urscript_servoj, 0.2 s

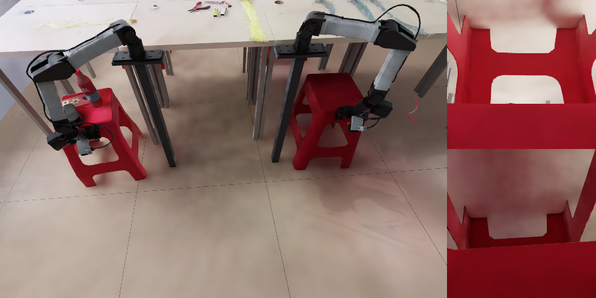R joints -112 181 93 -15 -21 67, -56 -644 -348, 42 5 -91, 1 100 6, 98. L joints 122 191 114 -27 36 -67, -95 684 -356, 61 14 -78, -23 97 0, 98. Camera -954 8 550, 63 -1 -78, -4 -100 -2
servoj([-1.9531, 3.1538, 1.6208, -0.2578, -0.3723, 1.1674]) # right
rq_move(0) # right
servoj([2.1255, 3.3298, 1.9888, -0.4721, 0.6332, -1.1733]) # left
rq_move(1) # left

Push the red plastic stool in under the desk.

servoj([-1.8672, 3.1293, 1.6142, -0.2151, -0.4833, 1.2794]) # right
servoj([2.0137, 3.3184, 1.9872, -0.4674, 0.7653, -1.2714]) # left
rq_move(0) # left
